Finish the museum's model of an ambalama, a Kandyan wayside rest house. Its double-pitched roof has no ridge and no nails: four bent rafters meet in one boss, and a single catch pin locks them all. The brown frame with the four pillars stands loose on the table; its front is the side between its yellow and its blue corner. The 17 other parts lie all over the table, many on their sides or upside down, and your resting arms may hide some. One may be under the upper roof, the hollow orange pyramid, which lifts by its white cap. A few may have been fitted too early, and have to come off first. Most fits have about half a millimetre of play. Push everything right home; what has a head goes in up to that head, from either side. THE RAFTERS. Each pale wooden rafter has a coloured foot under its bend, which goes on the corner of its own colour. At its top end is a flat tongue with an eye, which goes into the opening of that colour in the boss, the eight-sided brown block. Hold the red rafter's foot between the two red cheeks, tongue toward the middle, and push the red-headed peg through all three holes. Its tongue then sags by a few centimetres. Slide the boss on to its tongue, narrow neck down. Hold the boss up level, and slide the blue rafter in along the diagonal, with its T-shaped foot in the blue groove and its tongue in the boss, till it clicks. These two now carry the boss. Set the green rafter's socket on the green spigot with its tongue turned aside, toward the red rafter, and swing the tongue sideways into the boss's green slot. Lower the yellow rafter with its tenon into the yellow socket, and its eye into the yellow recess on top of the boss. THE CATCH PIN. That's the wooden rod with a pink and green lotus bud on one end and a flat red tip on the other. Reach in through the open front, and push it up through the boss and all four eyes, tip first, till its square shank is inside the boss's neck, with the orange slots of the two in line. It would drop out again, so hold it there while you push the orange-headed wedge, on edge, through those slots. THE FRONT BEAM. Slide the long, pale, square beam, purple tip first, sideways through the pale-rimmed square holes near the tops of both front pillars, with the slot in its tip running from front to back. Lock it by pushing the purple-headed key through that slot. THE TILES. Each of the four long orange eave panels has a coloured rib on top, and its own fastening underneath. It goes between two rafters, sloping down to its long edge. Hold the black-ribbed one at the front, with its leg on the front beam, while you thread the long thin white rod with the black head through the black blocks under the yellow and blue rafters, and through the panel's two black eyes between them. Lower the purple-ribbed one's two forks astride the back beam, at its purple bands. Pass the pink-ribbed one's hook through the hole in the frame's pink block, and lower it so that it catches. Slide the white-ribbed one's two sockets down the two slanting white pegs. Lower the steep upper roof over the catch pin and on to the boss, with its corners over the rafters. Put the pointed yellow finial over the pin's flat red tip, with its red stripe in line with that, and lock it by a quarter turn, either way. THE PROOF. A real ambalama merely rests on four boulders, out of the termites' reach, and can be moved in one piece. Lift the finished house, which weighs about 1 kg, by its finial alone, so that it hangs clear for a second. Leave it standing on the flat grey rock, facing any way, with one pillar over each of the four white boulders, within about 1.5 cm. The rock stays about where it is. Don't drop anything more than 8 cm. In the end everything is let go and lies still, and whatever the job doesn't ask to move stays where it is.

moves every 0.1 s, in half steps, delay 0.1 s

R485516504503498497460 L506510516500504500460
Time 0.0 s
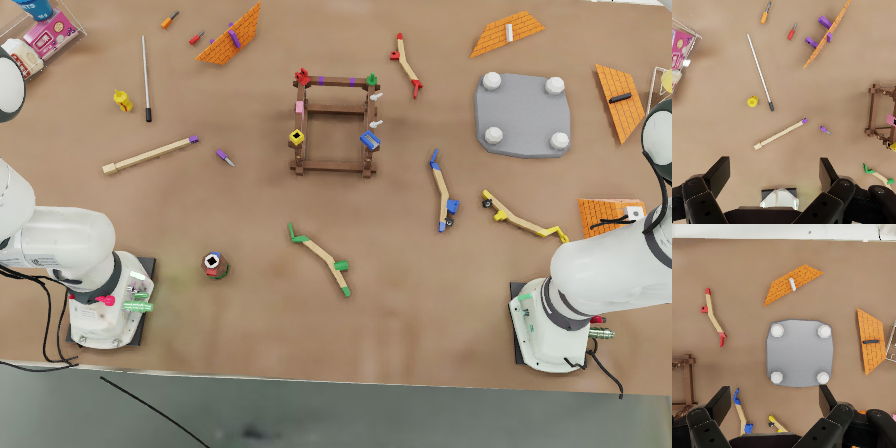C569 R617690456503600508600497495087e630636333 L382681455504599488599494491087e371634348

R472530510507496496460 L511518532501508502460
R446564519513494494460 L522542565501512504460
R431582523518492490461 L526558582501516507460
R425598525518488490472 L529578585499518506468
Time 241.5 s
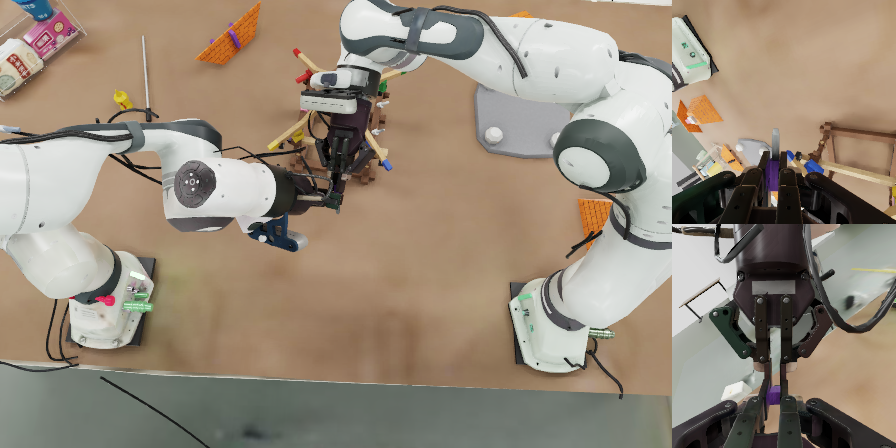C569 R503724351483545413420546540013e601647343 L504727348558577527421546540013e366631304

hold
hold
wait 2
L501500502500500500514
L500500500500500500514
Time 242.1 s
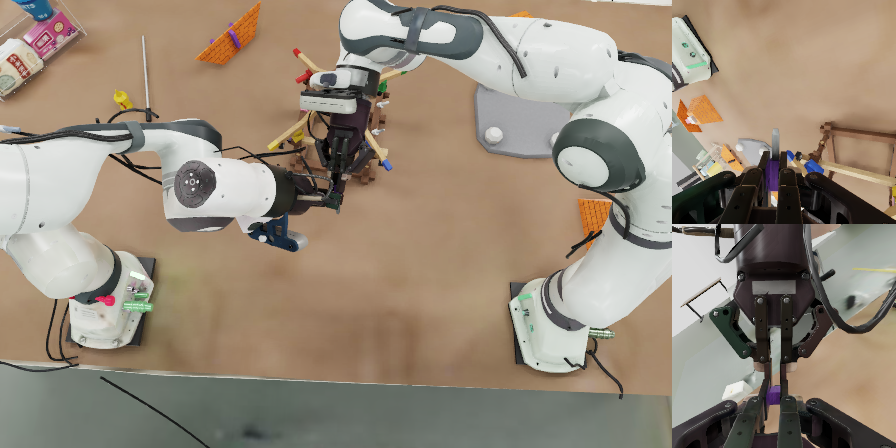C569 R503724351483545412420546539013e600647343 L504727348558577527421546540013e366631304

L500500500500500500514
L502500499500500500506
hold
hold
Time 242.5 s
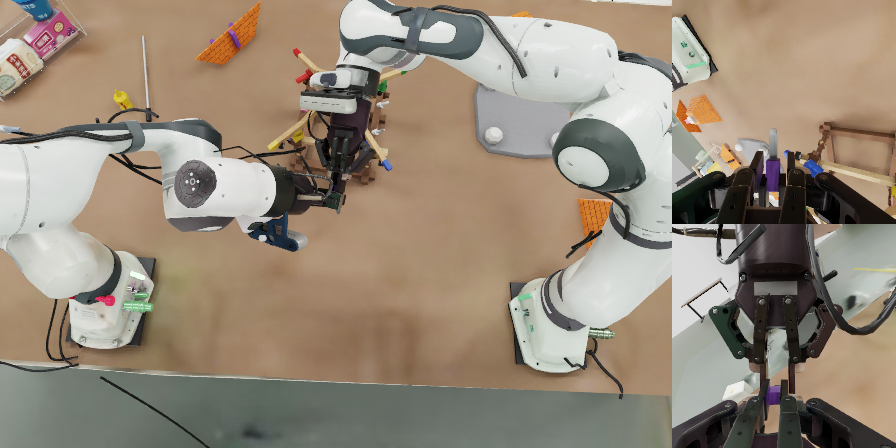C569 R503724351483545412420546539013e600647343 L504727348558577527421546540027e365632304

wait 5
L488482495
L474466488
L456448482
L449442479
L456450482
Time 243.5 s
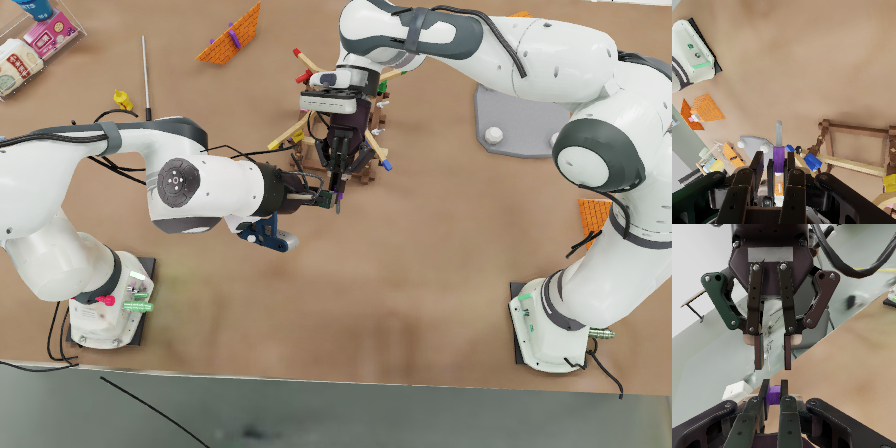C569 R503724351483545412420546539013e600647343 L499719345558576528421546540027e356633301

L465460482
L482482491
L492496496
L498504501
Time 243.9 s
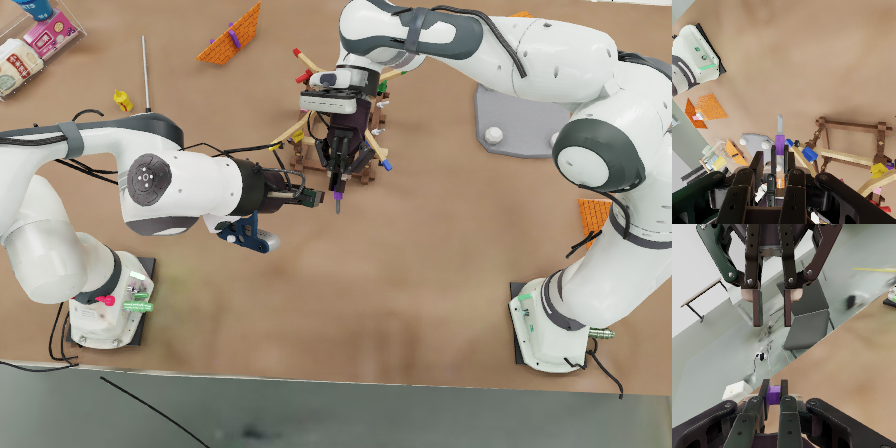C569 R503724351483545412420546539013e600647343 L493712343558577528421546539027e345636299

hold
hold
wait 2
L485498513497498500500
L470496527494494502500
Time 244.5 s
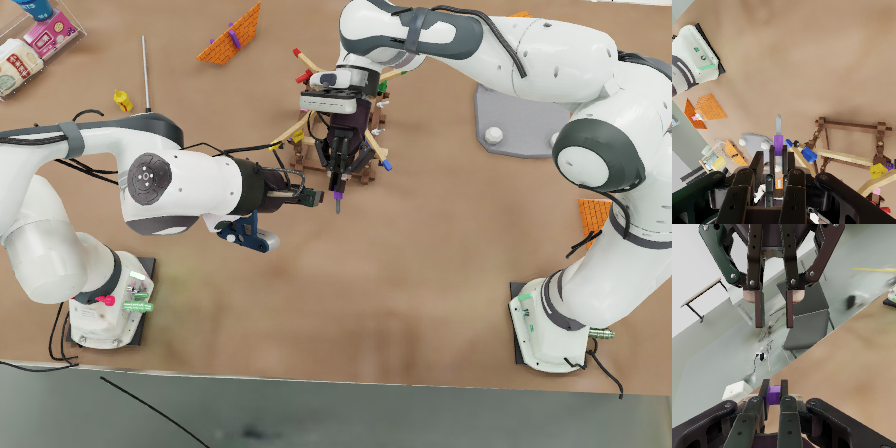C569 R503724351483545412420546539013e600647343 L493713343558577527420546539027e344637299

L440492562487488506500
L422488582482482510500
L418492599479482512500
L428496598479480512500
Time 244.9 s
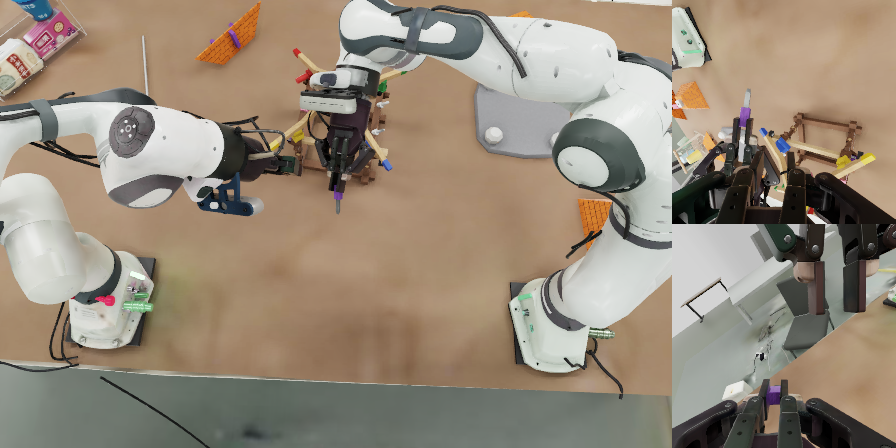C569 R503724351483545412420546539013e600647343 L481712358551582525415546525027e339638301

L441502608476478512500
L448506613476478512500
L463514616476480512500
L470518618477478513500
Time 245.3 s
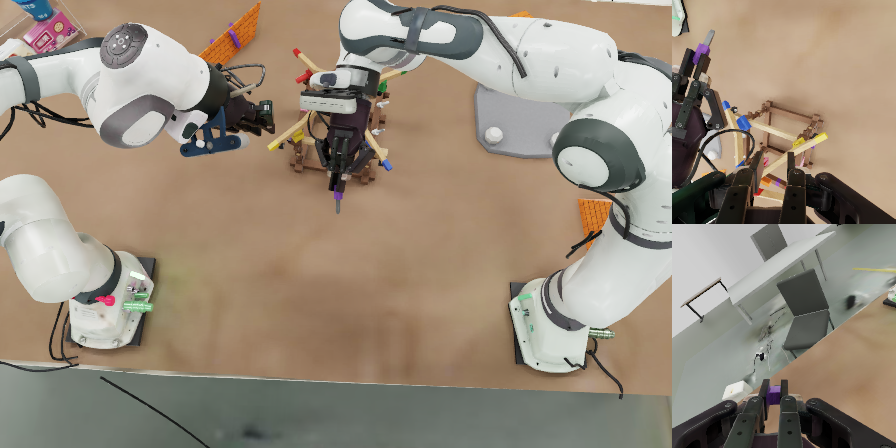C569 R503724351483545412420546539013e600647343 L469713378542589519409542505027e340637304

L483524618476478515500
L491526619475478513500
R497500503509498498490 L506530617476478512500
R494502508517496496490 L513534616476478512500
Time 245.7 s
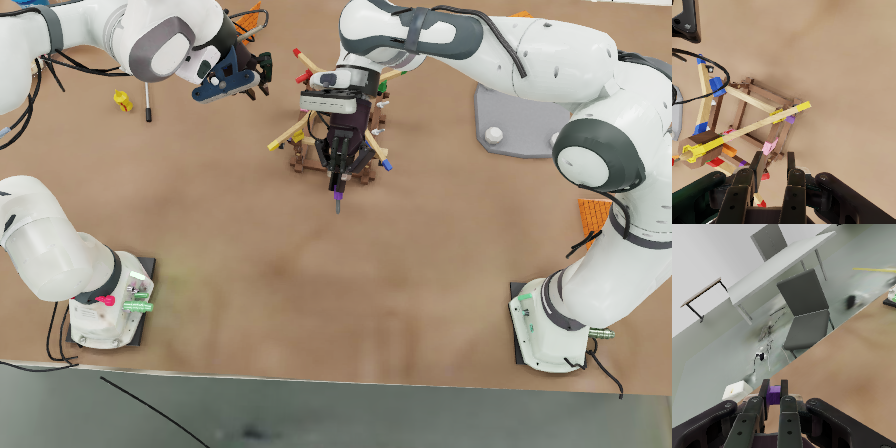C569 R503724351483546413420546539013e600647342 L463719407530595507407531479027e360631320

R483504514534490490490 L526538611476480512500
R477508519545486489490 L530540612476480512500
R472512520550486488490 L540542609478480511500
R475516520548486489490 L545544605478482511500
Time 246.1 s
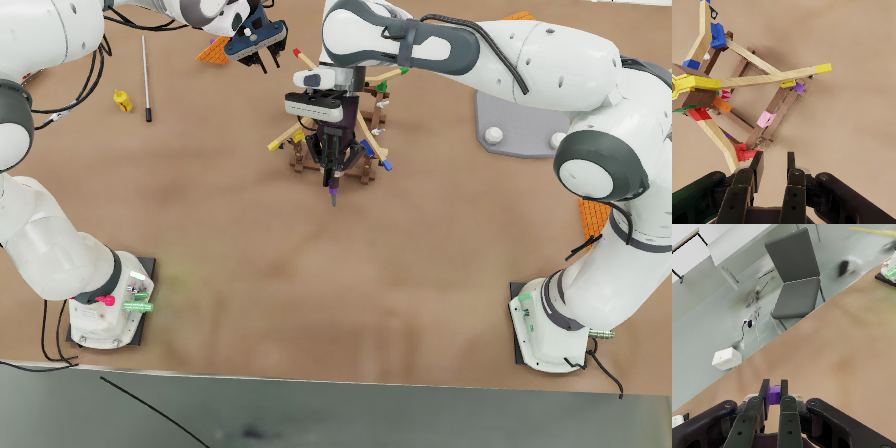C569 R499725354493568427419539544013e598646339 L468729430521598495410518460027e384634341

R478522526548486489490 L552544595479484509500
R475522526550486488490 L554542588482484510500
R473524524550486488490 L547530570487486506500
R473526524550486488490 L540524555488490505500
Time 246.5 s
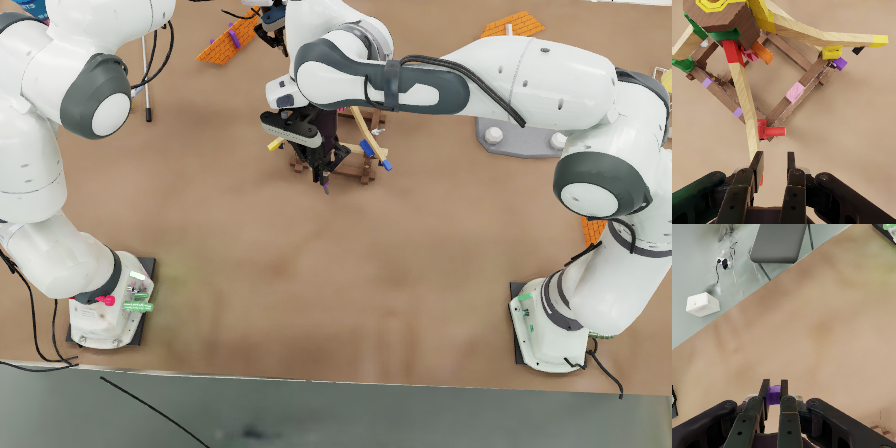C569 R495728358505588453417530548013e595646334 L477739448516598485415506448027e403647359

R475530526550486488490 L526512535493494504500
R475530526550486488490 L520508525494496502500
R473534527550486488490 L510498510
R473536527549486491490 L501494502
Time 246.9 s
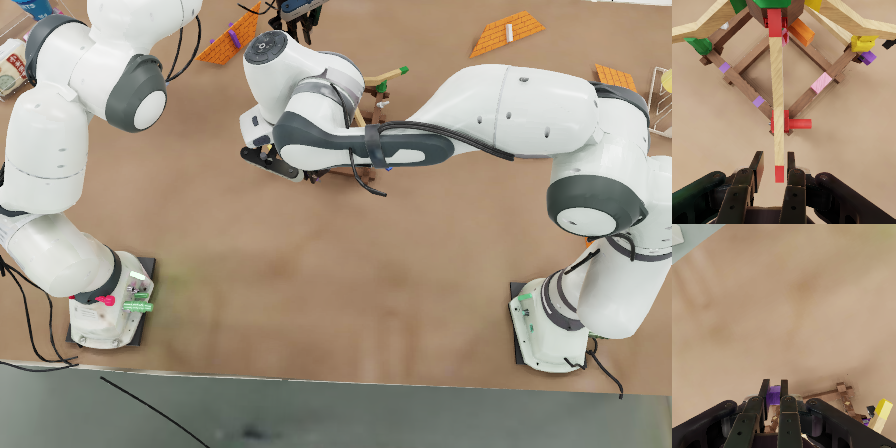C569 R490735364518598494414518547013e589647328 L484744457515597480417501444027e410659370

R473538527549486491490 L499494498
R475538526551486489490 L500496497
R475540526551488489490
R471544524551488489490 L499496498
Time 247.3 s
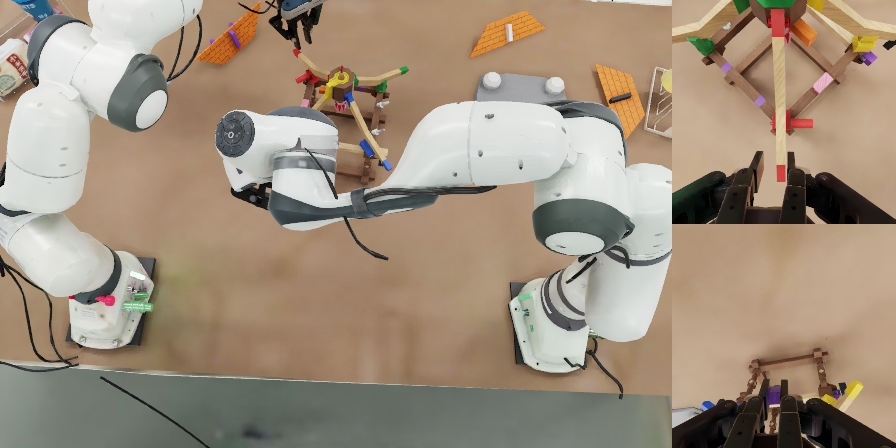C569 R485742369524592532410509542013e583651322 L484744457515597480417501444027e410660371

R473544527551486489490 L499496498
R472546526551486489490 L499496498
R472548526549486491490
R472548526548486489490
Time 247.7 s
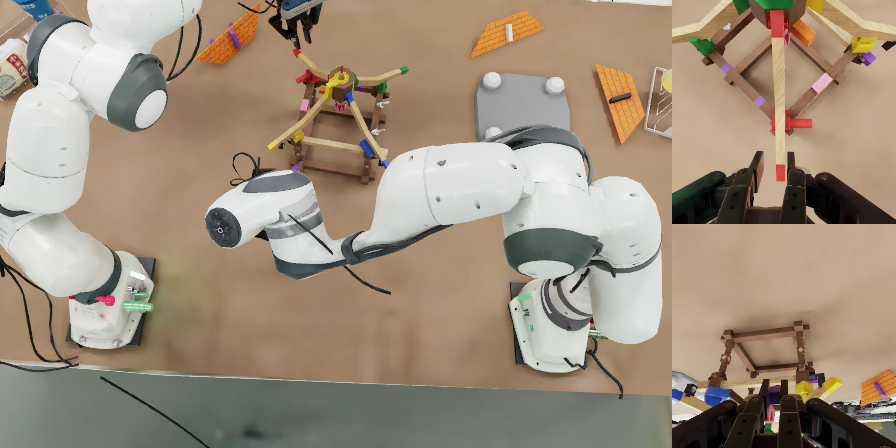C569 R480751373526574562406503535013e574657317 L484744457515597480417501444027e410660371

R472550526548486489490
R471552524549486491490
R476548527543488493490e453574487
R481540534536490494490e462568495
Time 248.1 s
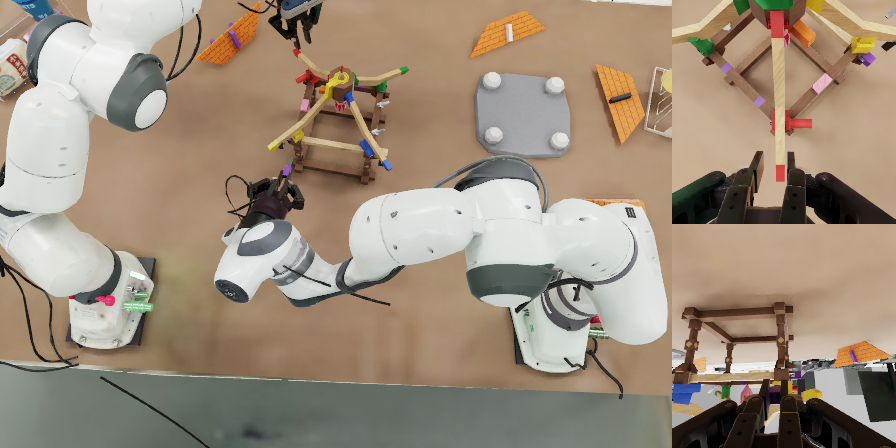C569 R474763379521541589403500524013e563671311 L484744457515597480418501443027e410660371

R490524542522494495490
R495516538513496497490
R498506525
R500504518
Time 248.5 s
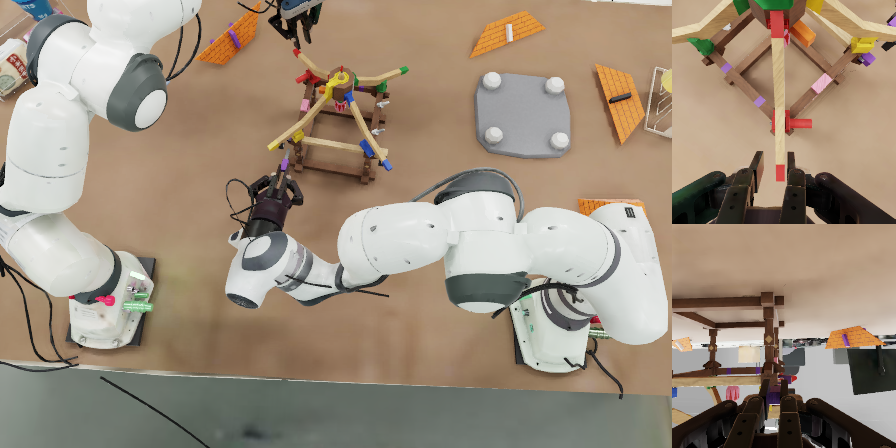C569 R473767386519526595402500519013e558680311 L484744457515597480418501443027e410660371

R499506508
R498504504
R499504498
hold
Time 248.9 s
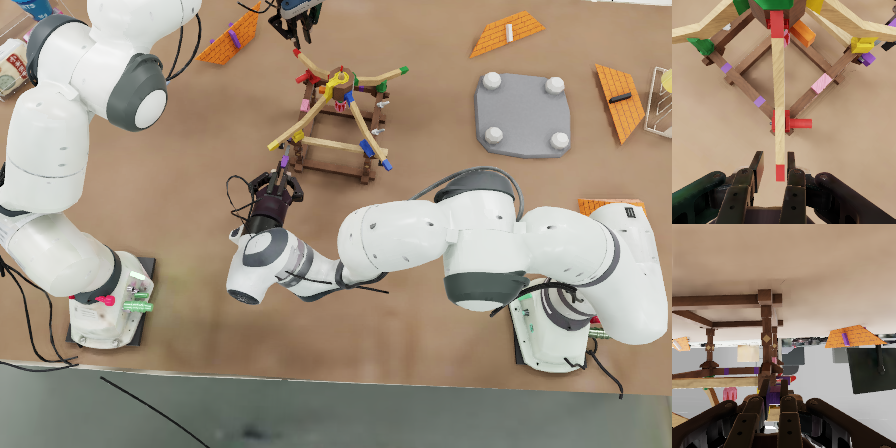C569 R473768388518526595402500519013e558681311 L484744457515597480418501443027e410660371

hold
hold
R500504500
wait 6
R498502504502500499490 L503518495
R498502510503502497490 L505534491
R498502507 L507544489
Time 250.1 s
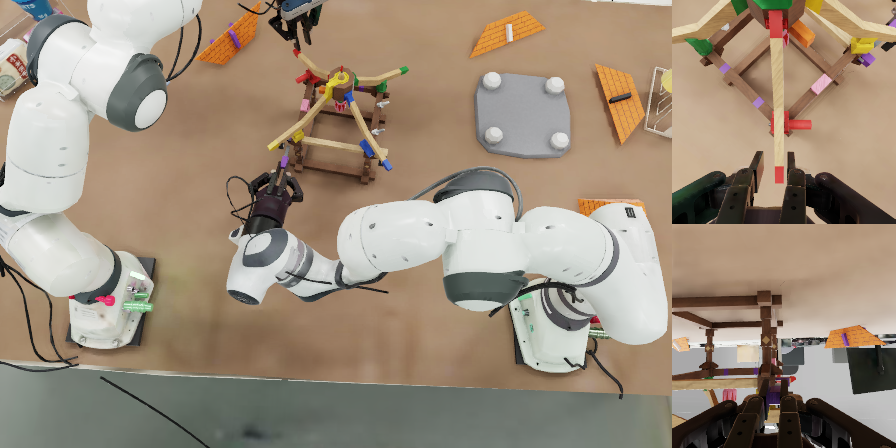C569 R473768389519525595402500519013e558681311 L484746456515597479418500443027e410660371

L505538493
L503526495
L503520497
L505518496
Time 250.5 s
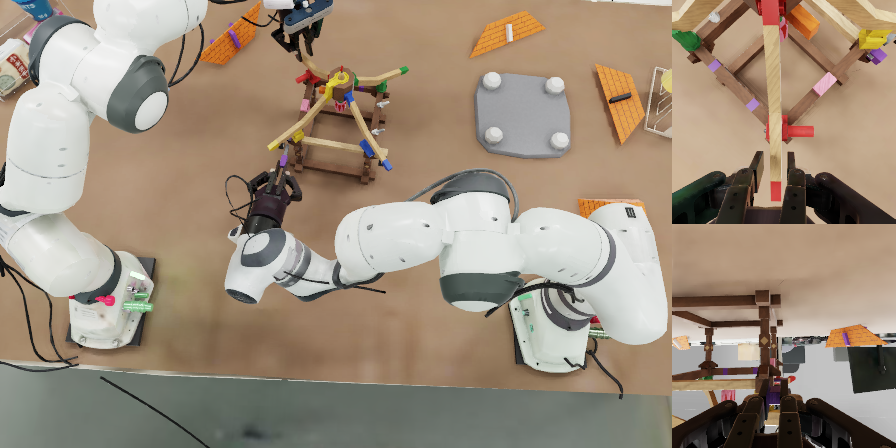C569 R472769389519524595402500520013e557683312 L484752454515597479418500443027e411660370

L503518497
L503518497
L504514499
L504514499
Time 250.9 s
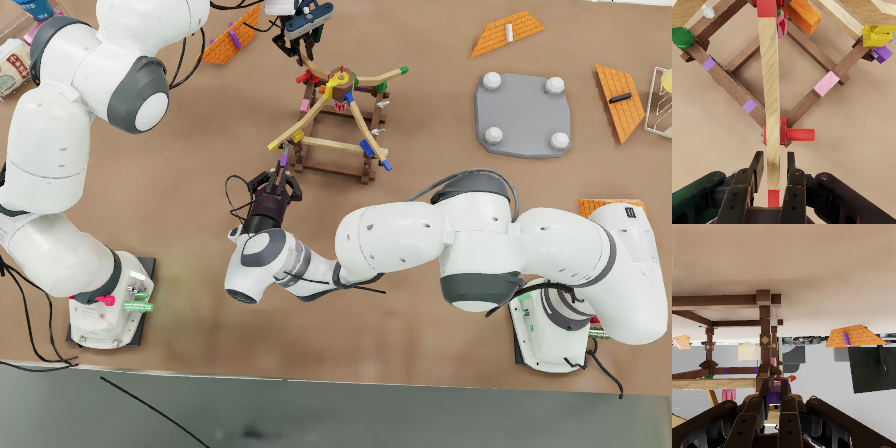C569 R472768389519524595402501520013e557683312 L485755453515597479418500443027e411660370

L504514499
L503512500
L503506500503500500473
L501502502503500500473
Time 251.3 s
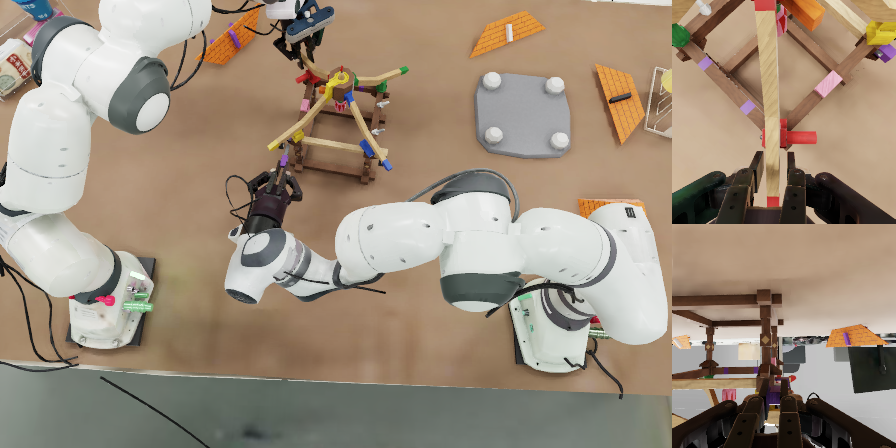C569 R472768389519524595402501520013e557683311 L485758453515597480418500443025e411660370

L500502500500500500476
L498500501500500500486
L498500501500500500488
L501500502500500500488
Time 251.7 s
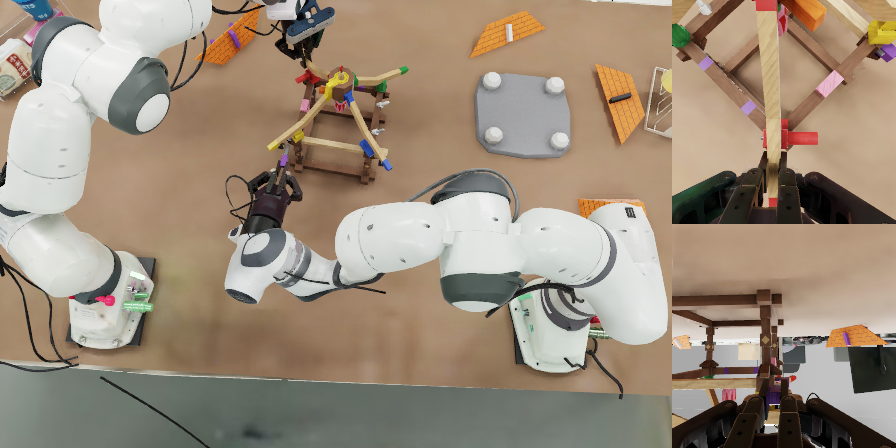C569 R472768389519525595402501520013e557683311 L485758453514597480418501443012e412660370

L501500502500500500488
hold
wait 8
R500500500498498501490
R502500506
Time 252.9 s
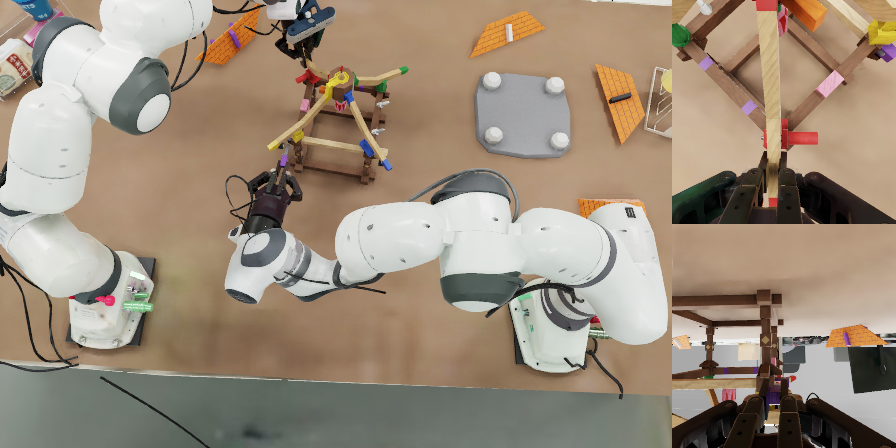C569 R472768389519525595402501520013e557683312 L485758453514597480418501443012e412660370

R503500513
R501500514
R499502514
R500500513
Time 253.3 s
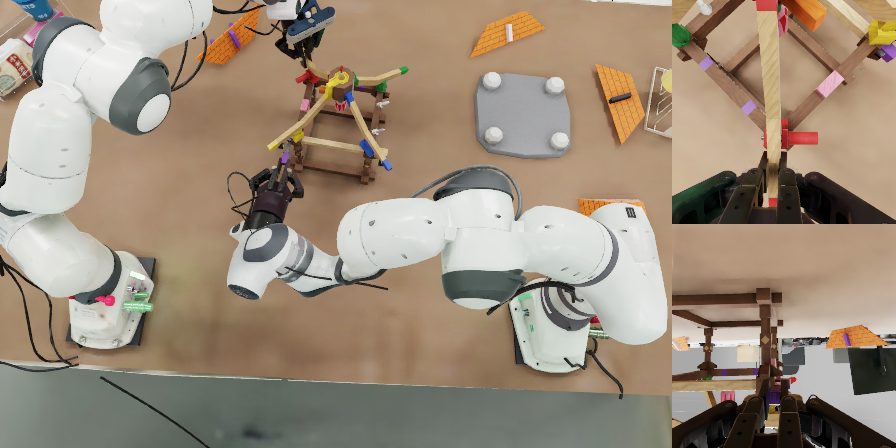C569 R473768391519526595402500519013e558682312 L485758453514597480418501443012e412660370

R501502514
R500500516
R501500514
R500500513
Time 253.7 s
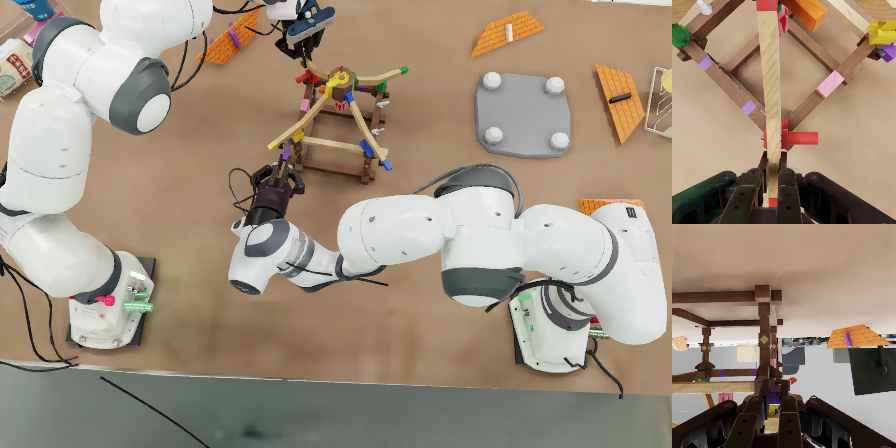C569 R474768394519525595402500519013e558682313 L486758453514597480418501443012e412660370

R500500513
R500500513
R500500513
R501500514
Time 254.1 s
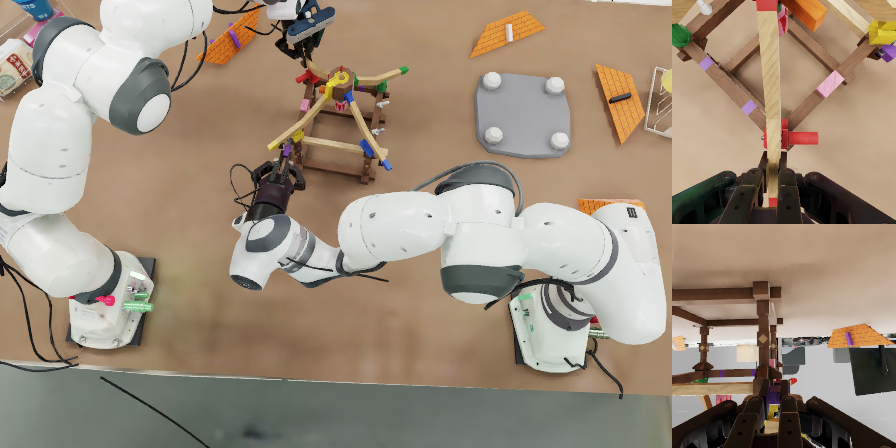C569 R474768396519525595402500519013e558681314 L486758453514597480418501443012e412660370

R501500514
R501500514
R499500508
hold
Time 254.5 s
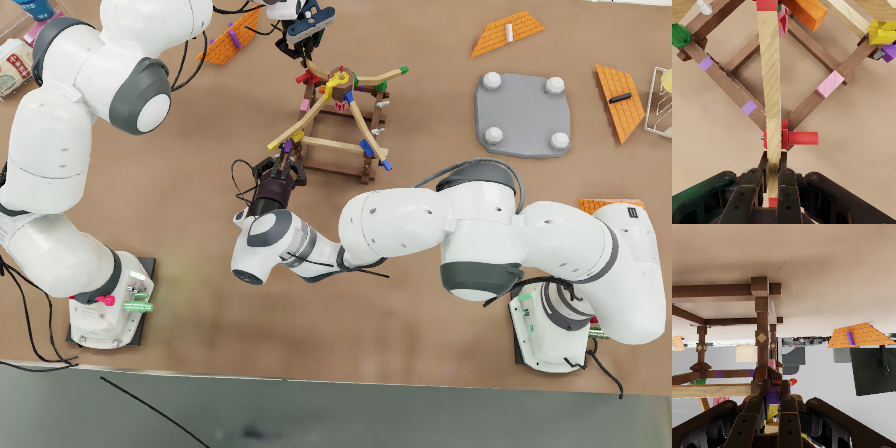C569 R474768399519525595402500519013e558681315 L486758453515597480418501443012e412660370

hold
hold
R497500500500500500514 L499500498500500500516
R498500501500500500510 L499500498500500500516
R498500501500500500510 L499500498500500500516
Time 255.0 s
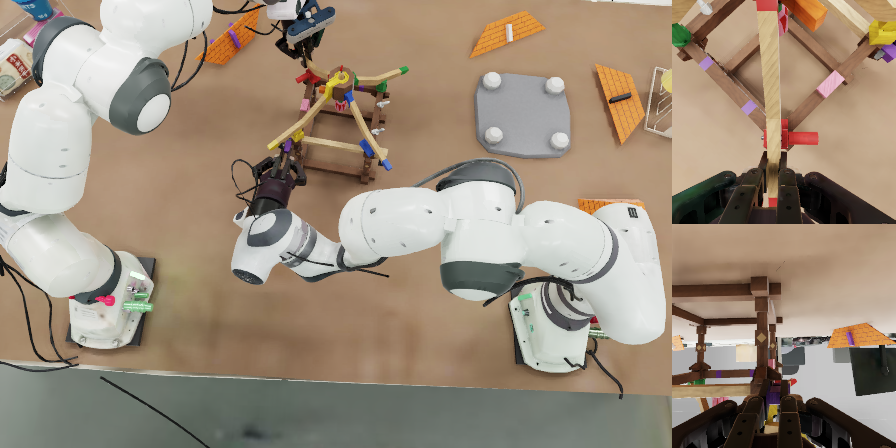C569 R474768399519525595402500519017e558681315 L486758453515597480418501443016e412661370

L499500498500500500507
hold
hold
hold
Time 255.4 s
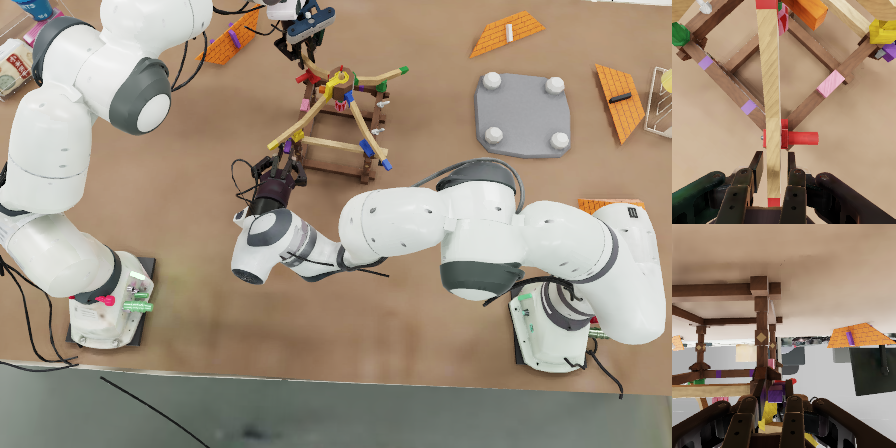C569 R474768399519525595402500519023e558681315 L486758453515597480418501443027e412660370

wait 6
R498496488 L497488503
R497494477 L497478505
R494490464 L495464507
R495488460 L494462508
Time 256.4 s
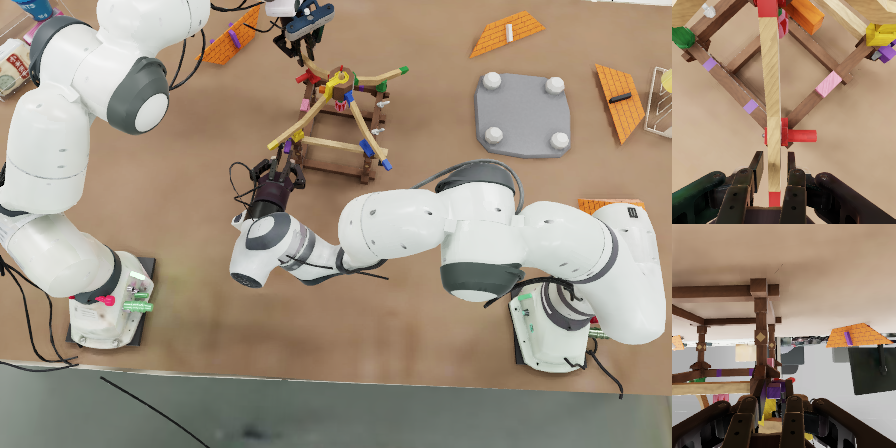C569 R473768396518525595402500519023e558681314 L485755454515597481418501443027e411660370

R494486455 L492456509
R495486453 L490450510
R495486453 L490450510
R496488454 L492456509
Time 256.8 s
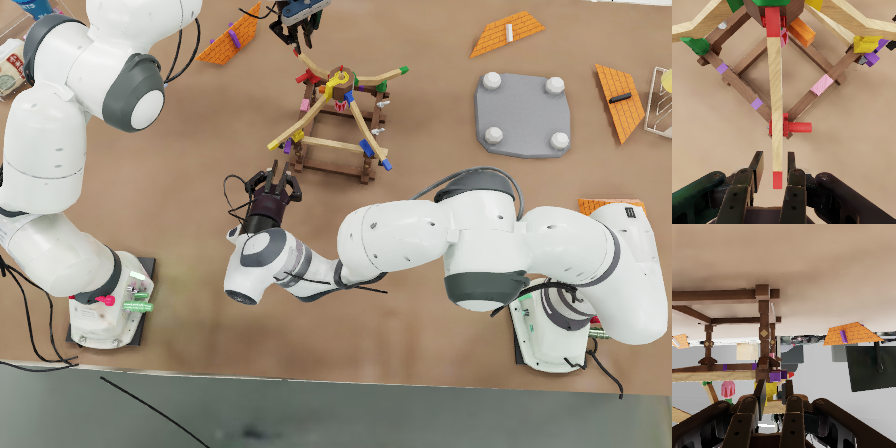C569 R471765387518525595402500519023e558681311 L484745456515597481418502443027e410658370

R498492476 L497478505
R502498493 L498494501
R504500505
hold
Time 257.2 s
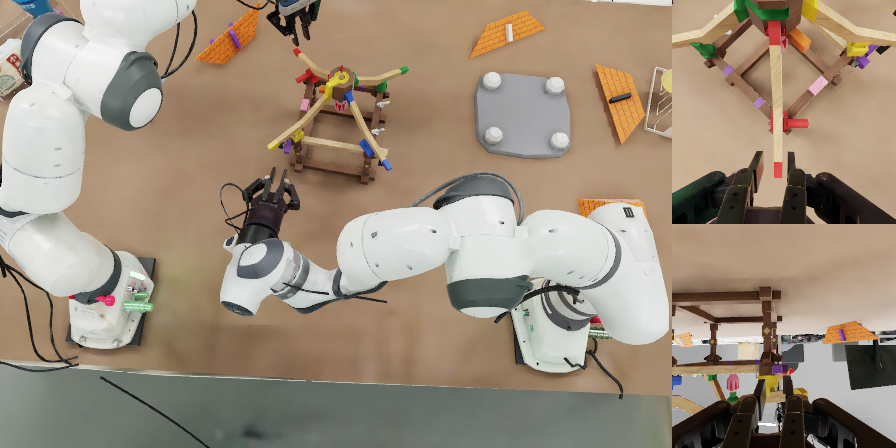C569 R471764382519525595402500519023e558680309 L483741457515597480418501443027e409658370

hold
hold
hold
hold
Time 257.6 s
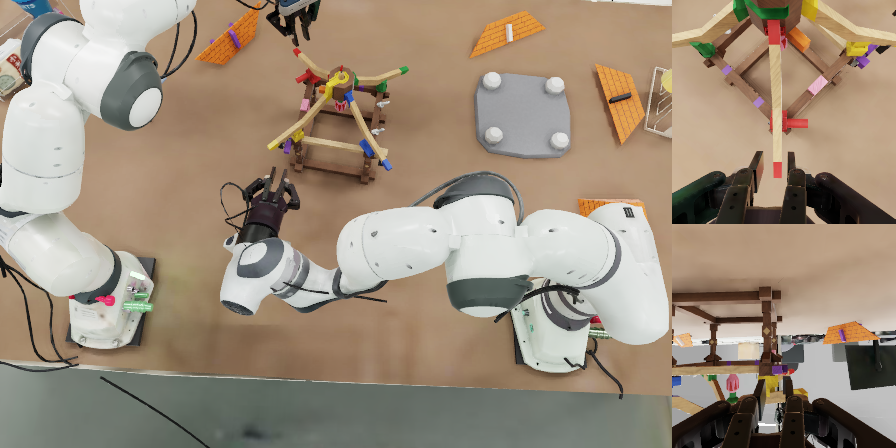C569 R471764382519525595402500519023e558680309 L483741457515597480418501443027e409658370

hold
hold
hold
R518488506497502500507
R533478512496506498507
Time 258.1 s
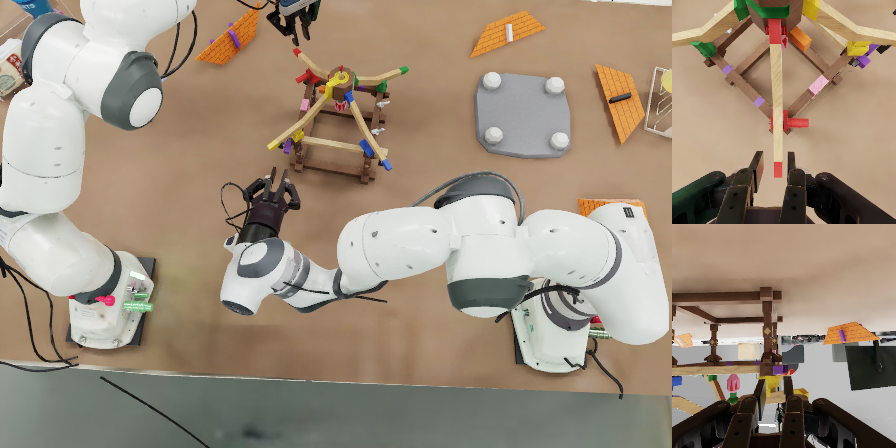C569 R472764382519526595402500520024e559678309 L483741457515597480418501443027e409658370

R567454522491512495506
R590442527488516495500
R605438530486516496500
R604444529486516496500
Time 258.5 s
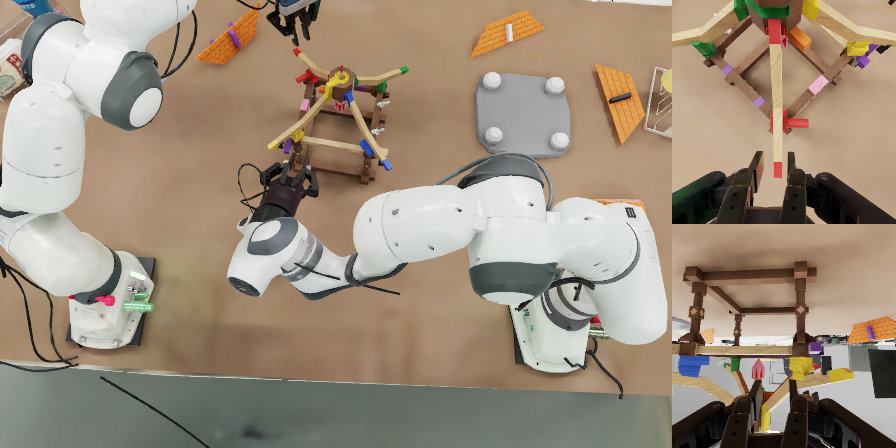C569 R484755387527530591404504528030e564669311 L483741457515597480418501443027e409658370

R607456529486518496500
R608456530485518497500
R609456532485518497500
R610458534486518499500
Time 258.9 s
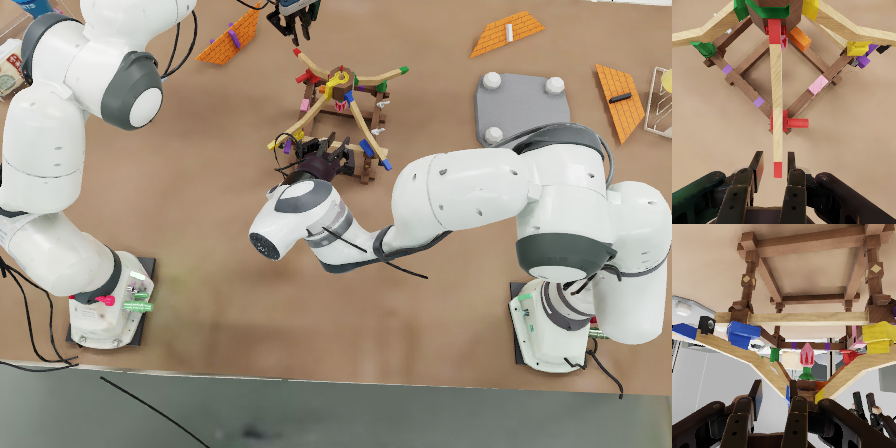C569 R510743394542539582409511541030e580652316 L483741457515597480418501443027e409658370

R610466534484518500500
R611470531484518500500
R612470532484518503500
R610476534487518503500
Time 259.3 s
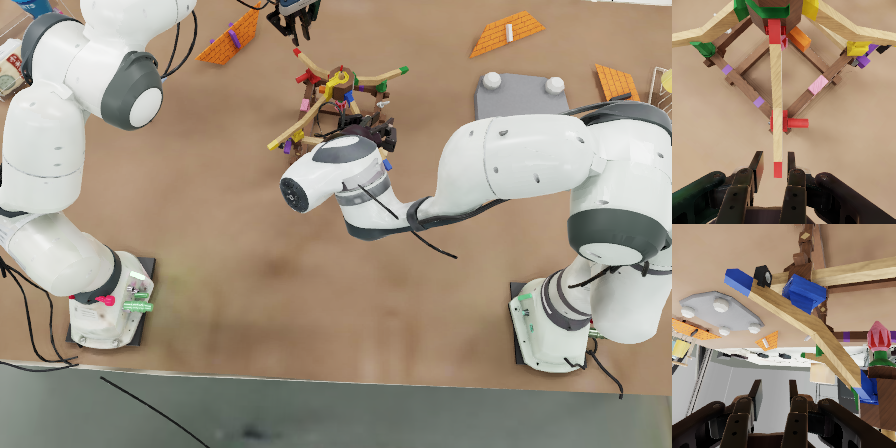C569 R534735401553548570416516552030e595642318 L483741457515597480418501443027e409658370

R612482535487518506500
R612484535487520506500
R612486535487520506500
R613488537488518507500
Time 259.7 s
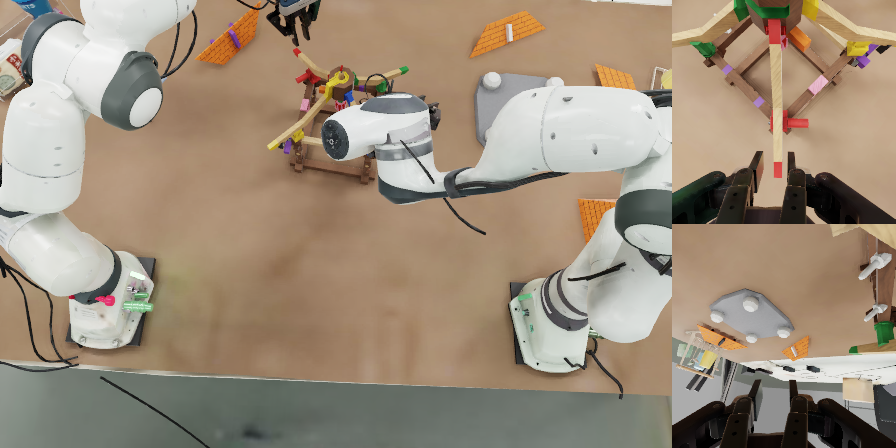C569 R558731409561556556425519563030e609636318 L483741457515597480418501443027e409658370

R612496535489518509500
R614500535489518509500
R613504537489518509500
R611508538492520509500
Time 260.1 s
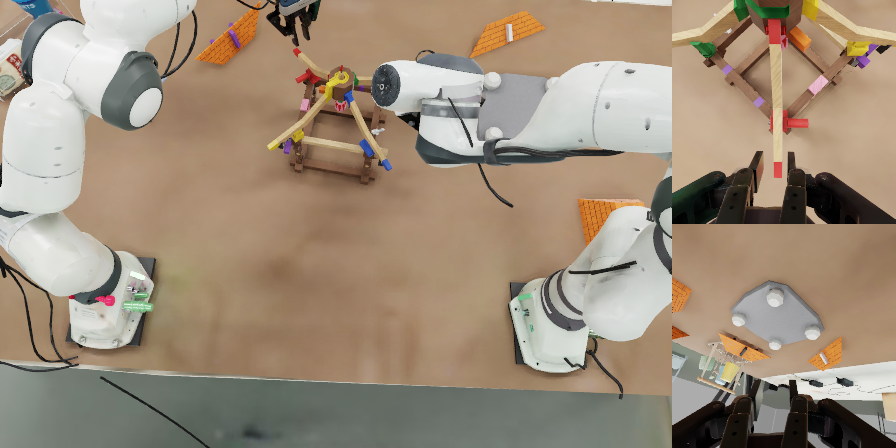C569 R583730417564565541434520572030e622633318 L483741457515597480418501443027e409658370

R611512538493520511500
R610516536493518511500
R610522536495518512500
R610524536497518513500
